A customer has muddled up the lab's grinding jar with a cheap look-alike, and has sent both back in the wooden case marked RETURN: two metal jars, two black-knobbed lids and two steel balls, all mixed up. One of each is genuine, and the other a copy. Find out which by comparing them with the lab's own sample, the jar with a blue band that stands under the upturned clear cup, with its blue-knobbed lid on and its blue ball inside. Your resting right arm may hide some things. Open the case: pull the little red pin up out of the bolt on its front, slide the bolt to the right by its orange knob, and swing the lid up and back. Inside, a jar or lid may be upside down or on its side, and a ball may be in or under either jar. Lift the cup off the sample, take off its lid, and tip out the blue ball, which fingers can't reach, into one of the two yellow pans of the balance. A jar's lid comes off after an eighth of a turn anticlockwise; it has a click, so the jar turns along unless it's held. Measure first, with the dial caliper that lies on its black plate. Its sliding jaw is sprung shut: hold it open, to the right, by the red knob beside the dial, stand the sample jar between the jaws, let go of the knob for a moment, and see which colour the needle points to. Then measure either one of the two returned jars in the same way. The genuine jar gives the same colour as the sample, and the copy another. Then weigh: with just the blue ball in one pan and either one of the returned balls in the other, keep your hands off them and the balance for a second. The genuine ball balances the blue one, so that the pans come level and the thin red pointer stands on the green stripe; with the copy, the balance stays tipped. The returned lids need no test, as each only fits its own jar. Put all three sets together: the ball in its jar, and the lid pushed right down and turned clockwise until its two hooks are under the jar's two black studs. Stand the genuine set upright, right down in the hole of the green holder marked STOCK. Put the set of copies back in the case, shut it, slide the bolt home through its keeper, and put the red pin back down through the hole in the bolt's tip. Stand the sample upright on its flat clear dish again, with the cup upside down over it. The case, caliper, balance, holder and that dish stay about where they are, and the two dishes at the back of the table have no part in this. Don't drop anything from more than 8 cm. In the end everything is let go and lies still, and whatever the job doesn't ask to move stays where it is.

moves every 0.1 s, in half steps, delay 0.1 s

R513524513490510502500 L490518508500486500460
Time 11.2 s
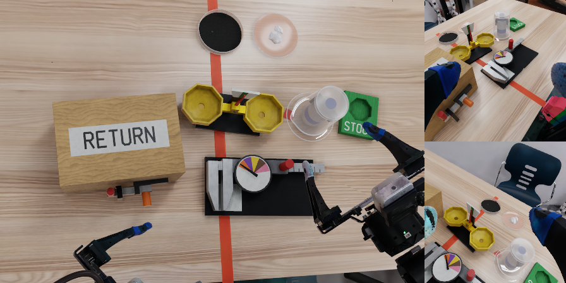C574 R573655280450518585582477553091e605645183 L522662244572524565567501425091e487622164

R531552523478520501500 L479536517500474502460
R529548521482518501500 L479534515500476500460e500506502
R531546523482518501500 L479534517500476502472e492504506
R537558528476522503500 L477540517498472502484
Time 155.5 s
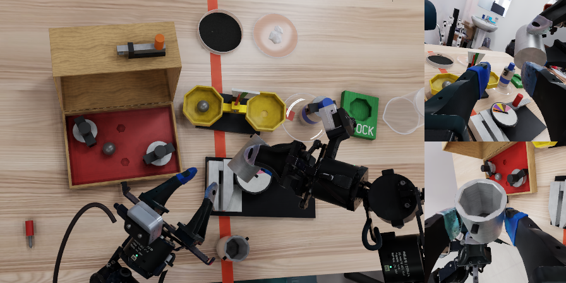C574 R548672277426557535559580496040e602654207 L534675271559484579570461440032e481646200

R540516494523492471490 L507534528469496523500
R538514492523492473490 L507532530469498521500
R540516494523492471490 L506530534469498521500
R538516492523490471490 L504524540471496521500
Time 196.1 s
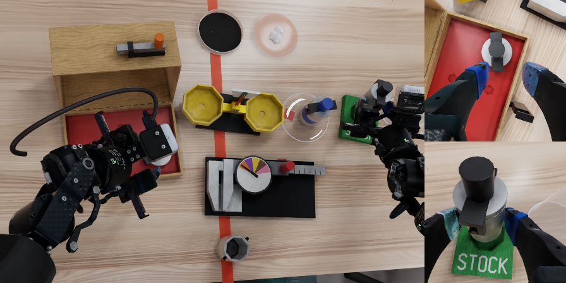C574 R617704312506561579600499493040e623641228 L517700280556579525542499409034e471632224

L487498515502496500500
L489498512
L496498506
L496498506
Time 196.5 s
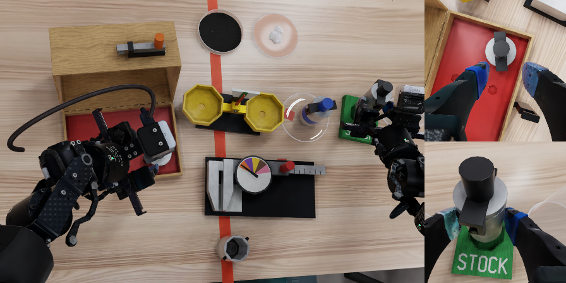C574 R617704312506561579600499493040e623641228 L516701281556579526542499409034e471631226

L496496506
L496498504
L498498504
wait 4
R501500488
R501502480
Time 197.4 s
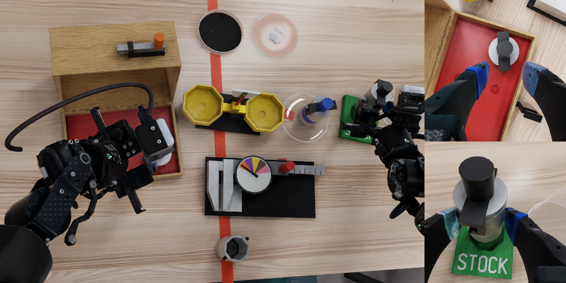C574 R616704312506560579600500493040e623641227 L515700282556579527543500410034e470630226

R499502482
R509506488
R506506494
R506510496
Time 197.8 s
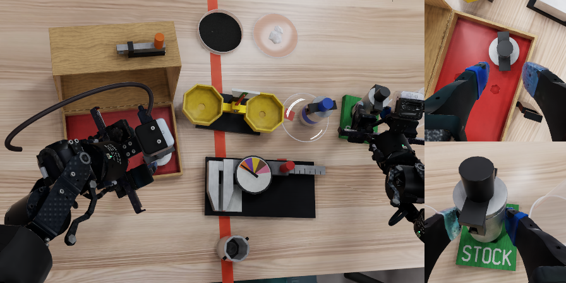C574 R615705309505560580600500493040e624641226 L515700282556579527543500410034e470630226

R504514496
R502516496
R498514500
R498510502
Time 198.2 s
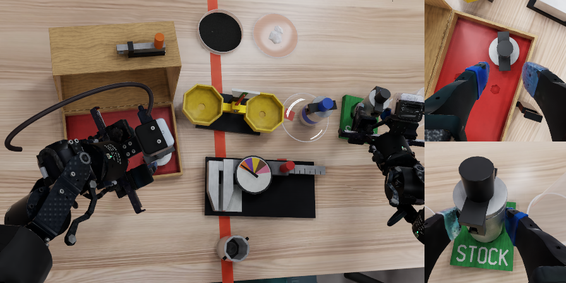C574 R616707309506560580600500493040e623642226 L515700282556579527543500410034e470630226

R500506504
hold
hold
hold
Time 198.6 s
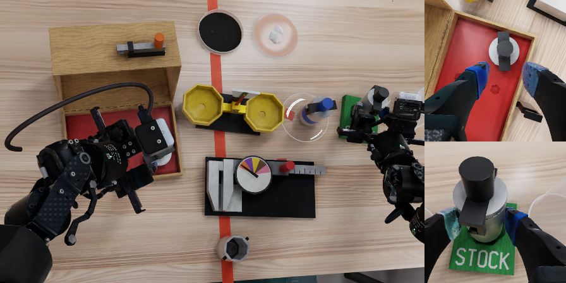C574 R617707310506560580600500493040e622642227 L515700282556579527543500410034e470630226

hold
R500504498506498500490
R500506496510498500490
R500510490512500501490
R501512488514500501490
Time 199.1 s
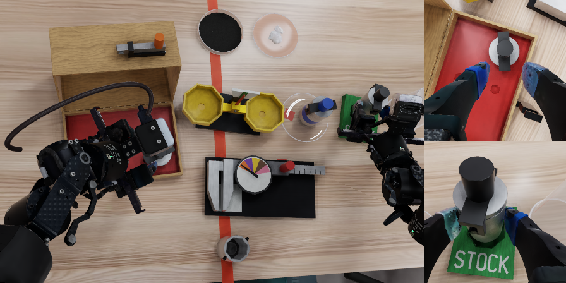C574 R616707311505555583600500494040e621643227 L515700282556579527543500410034e470630226

R501512488516500499490
R499514488516500499490
R499514488510502500490
R501516488506502500490
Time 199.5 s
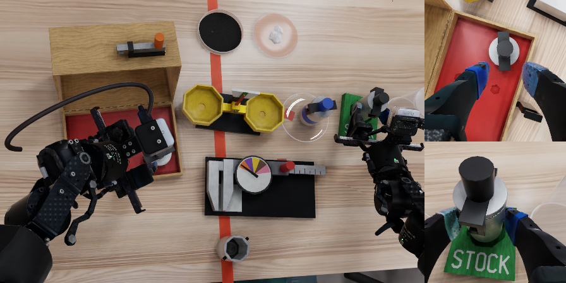C574 R616707310505543590600500494040e618645226 L515700282556579527543500410034e470630226

R500514490
R500514492
R502504496
hold
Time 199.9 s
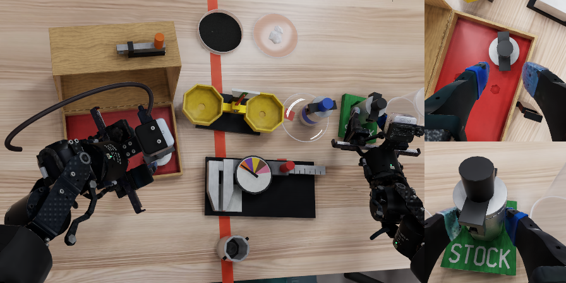C574 R616709309506541591600500494040e616646226 L515700282556579527543500410034e470630226

hold
R502504496
R502504496
R502502498
hold
R502502498498500500516
R502502498498500500516
R500500500500500500514
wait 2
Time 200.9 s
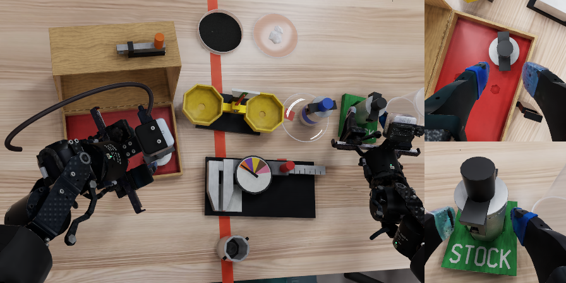C574 R616709309505541591600500494054e616646226 L515700282556579527543500410034e470630226

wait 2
R499496486
R497488472
R498482454
R499478444
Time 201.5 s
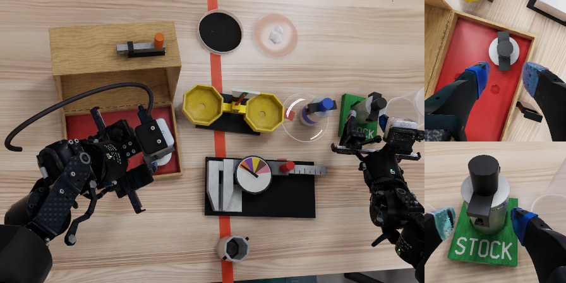C574 R616707305506541591600500494054e619646222 L515700282556579527543500410034e470630226

R475486441500484502500
R453492444502468504500
R464496464504476502500
R464500462502476502500
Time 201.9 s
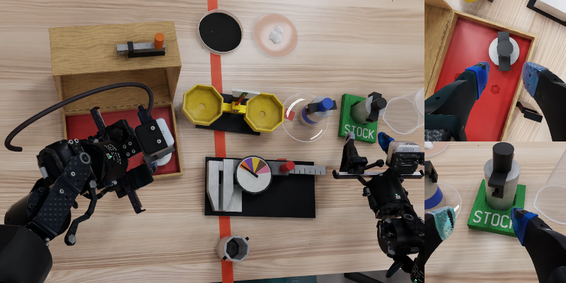C574 R611705295495540592600502505054e625643214 L515700282556579527543500410034e470630226

R452496454504468502500
R468498462502476502500
R466498460502476502500
R454494454504468502500
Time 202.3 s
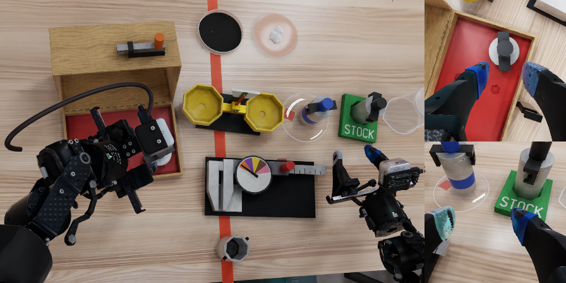C574 R605704289480539590598502520054e628641212 L515700282556579527543500410034e470630226

R466500462502476502500
R468500462502476502500
R456494454504468502500
R470500461502478502500
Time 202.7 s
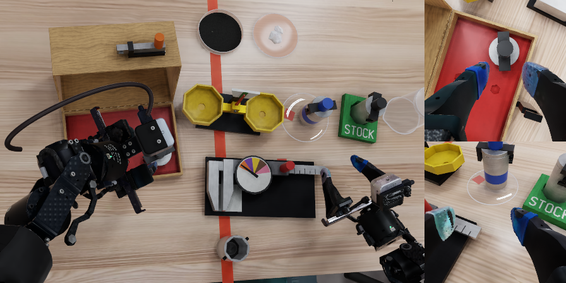C574 R597703282463535586592503538054e629639211 L515700282556579527543500410034e470630226

R466500460502478504500
R454500452504468504500
R468504462500476502500
R472508465502478500500
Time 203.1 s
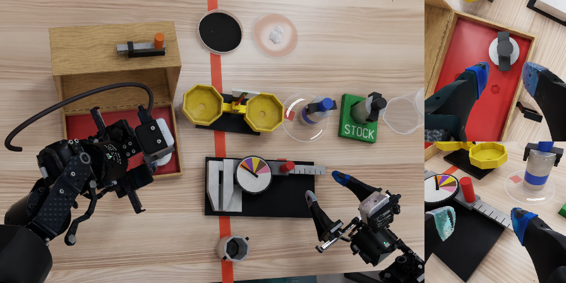C574 R587703272444532577582504558054e630639210 L515700282556579527543500410034e470630226

R458506454504468502500
R470508465502478502500
R465508468502478502507
R454510458504468502507
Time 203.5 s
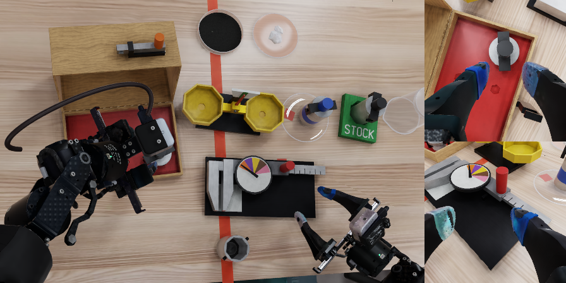C574 R582704265433531568572503570054e630639211 L515700282556579527543500410034e470630226

R465508468502478504500
R465508468502478504500e484514499
R456510458504468504500
R467506470504480504500
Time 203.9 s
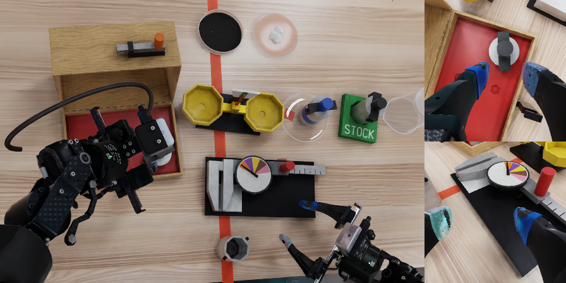C574 R573706256419528552554502584061e627641212 L515700282556579527543500410034e470630226

R471508473504482502500
R468508466504476502500
R464508466502476502500
R481504485502488502500
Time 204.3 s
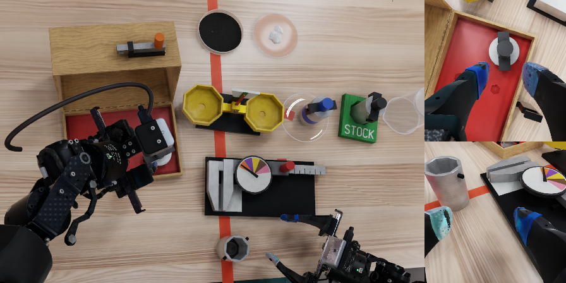C574 R566708249412526539540501591061e624644213 L515700282556579527543500410034e470630226

R483502487502490502500
R481504483502488502500
R481504483500488502500
R485504485500490502500e488508493
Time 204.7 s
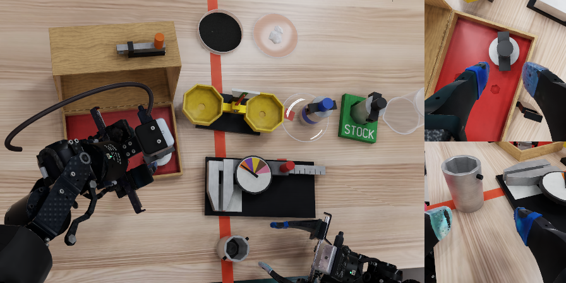C574 R563709246409525533534500594061e622645214 L515700282556579527543500410034e470630226

R487502487502490502500e488508491
R488500493502496504500
R490502490500494502500
R489502487500492502500
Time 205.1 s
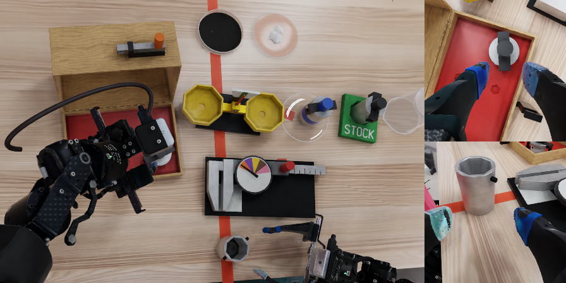C574 R560709244406524526526499596061e620647214 L515700282556579527543500410034e470630226

R490500492
R494500498
hold
hold
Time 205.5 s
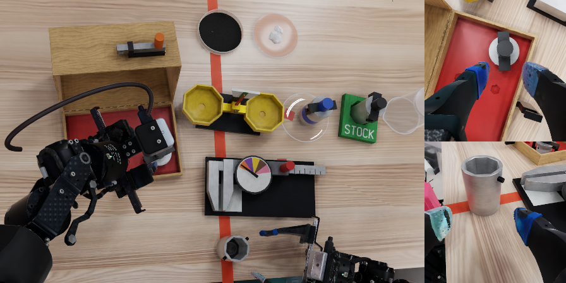C574 R560710242406524524524499597061e619647214 L515700282556579527543500410034e470630226

R496498498
R496498498
hold
hold
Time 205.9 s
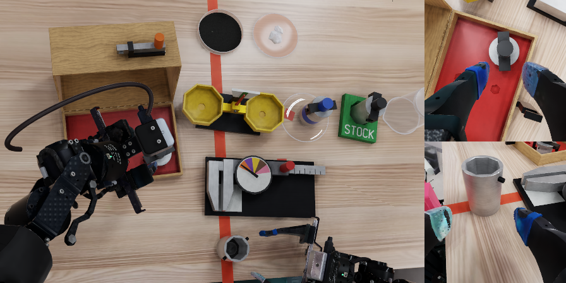C574 R559710242406524524524499597061e619647214 L515700282556579527543500410034e471631226

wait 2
R480504503 L508516502
R462508504 L516530505
R450510508 L528540507
R453512512 L528542509
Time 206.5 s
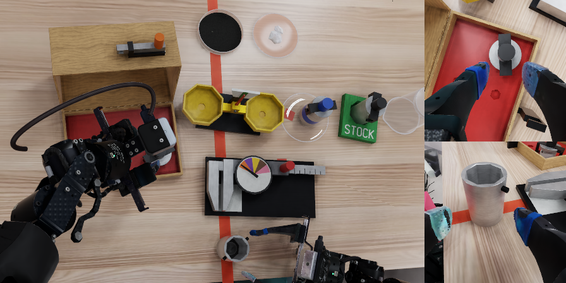C574 R554710243405522523524500597061e616649215 L517703283556578527544500410034e473633227

R469510511 L520532507
R484508507 L510518504
R496508502500500496460 L502508504
R500506502500500496460 L502504502
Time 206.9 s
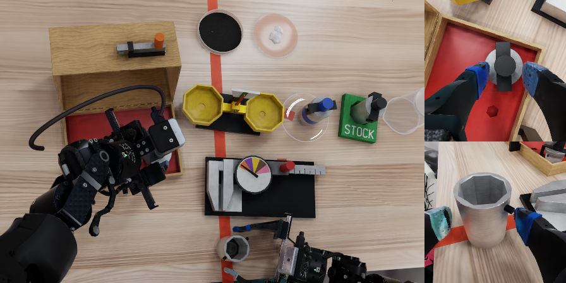C574 R548712244405522523524500597054e612650216 L521709284556578527544499410034e477636230

R502502502500500498460
R502504502500500498460
R502504502500500498460
R502502502500500498460
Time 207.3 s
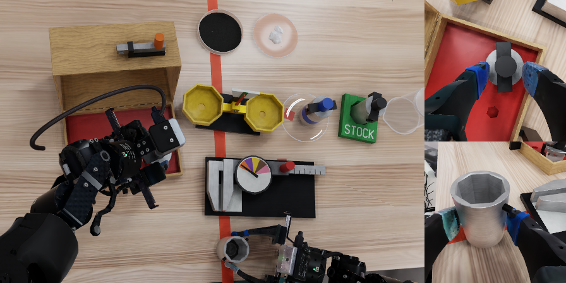C574 R548712244405523523523500597042e612650216 L521709284556579527544499410034e477636230

R502494502 L500500500500500502466
R502486500 L500500500500500500466
R502466498 L500500500500500500480
R500448496 L500500500500500500481
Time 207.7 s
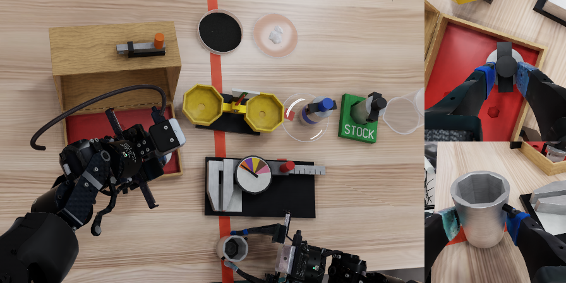C574 R548711244406526522523499597042e614649215 L521709284555579527544500410020e477636230

R509444524502512506490 L500494500498500500481
R516448551502520506490e527484479 L500488500498500500481
R518462551500520502490e517488483 L500486500
R511464555500522504490 L500476500
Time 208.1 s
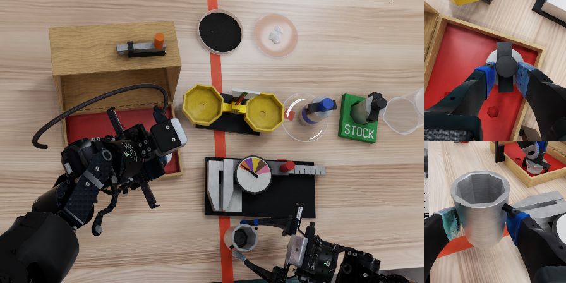C574 R550702250408525530531499595042e621646212 L521709284555579526543500410020e477636230

R505464558500524504490 L500464502
R504468550502520502490 L500466504
R488474547502520502490 L506452496498494496490
R474480551502522502490 L509436488494488494490
